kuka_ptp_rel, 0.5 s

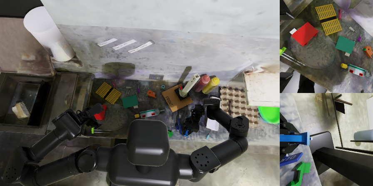R joints -64 -61 111 -80 3 -60 67, 204 -313 64, -60 17 -78, 28 96 0, 14. L joints 76 65 69 -159 56 71 -22, 233 312 219, 28 -23 -93, -78 -62 -8, 107. Camera 37 29 1284, 34 2 -94, 8 -100 1

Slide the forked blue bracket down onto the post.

R: PTP_REL {A1 -3.57, A2 -3.84, A3 0.65, A4 -6.04, A5 -4.14, A6 1.88, A7 4.99}
R: GRIP(0.0)
